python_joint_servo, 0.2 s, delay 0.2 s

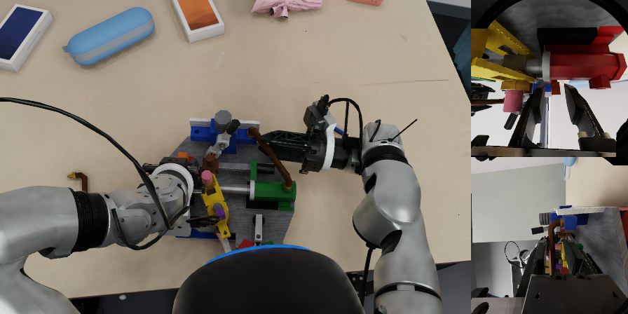R joints -74 -31 58 85 79 76 92, 345 -64 140, 24 97 4, -6 6 -100, 26. L joints -120 55 -127 -29 41 14 -42, 334 76 122, 70 -12 -71, 17 99 0, 30. Camera 37 23 696, 46 -5 -89, -11 -99 0
right.servo_j([-1.285, -0.538, 1.006, 1.482, 1.383, 1.333, 1.599])
right.gripper.move(0.026)
left.servo_j([-2.087, 0.962, -2.214, -0.512, 0.712, 0.238, -0.735])
left.gripper.move(0.030)

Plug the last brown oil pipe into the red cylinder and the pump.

right.servo_j([-1.233, -0.682, 0.949, 1.307, 1.461, 1.365, 1.511])
right.gripper.move(0.028)
left.servo_j([-2.174, 1.033, -2.202, -0.602, 0.691, 0.218, -0.776])
left.gripper.move(0.031)
